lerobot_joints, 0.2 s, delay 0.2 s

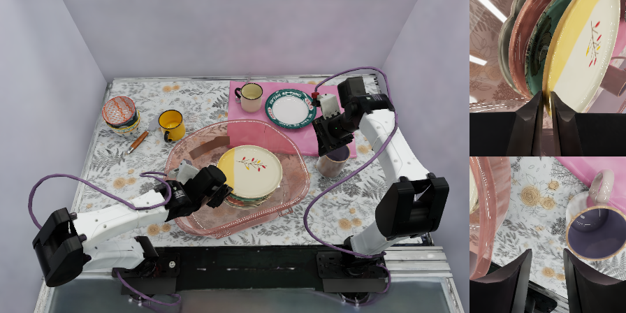R joints 6 90 83 -66 -16 -18, 306 -236 174, 28 28 -92, 49 -87 -12, 34. L joints -56 66 40 -27 -20 -102, 200 61 114, 61 -27 -74, 58 -49 65, 7. Camera -186 20 958, 51 2 -86, 0 -100 -2
{"right_j1.pos": 6.4, "right_j2.pos": 89.6, "right_j3.pos": 83.0, "right_j4.pos": -65.6, "right_j5.pos": -15.5, "right_j6.pos": -18.5, "right_grip.pos": 37, "left_j1.pos": -55.7, "left_j2.pos": 65.9, "left_j3.pos": 40.3, "left_j4.pos": -27.3, "left_j5.pos": -20.0, "left_j6.pos": -101.9, "left_grip.pos": 8}

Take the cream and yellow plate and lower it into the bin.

{"right_j1.pos": 6.0, "right_j2.pos": 87.0, "right_j3.pos": 77.5, "right_j4.pos": -59.7, "right_j5.pos": -10.6, "right_j6.pos": -21.4, "right_grip.pos": 38, "left_j1.pos": -56.1, "left_j2.pos": 68.3, "left_j3.pos": 36.2, "left_j4.pos": -23.7, "left_j5.pos": -21.2, "left_j6.pos": -103.5, "left_grip.pos": 0}
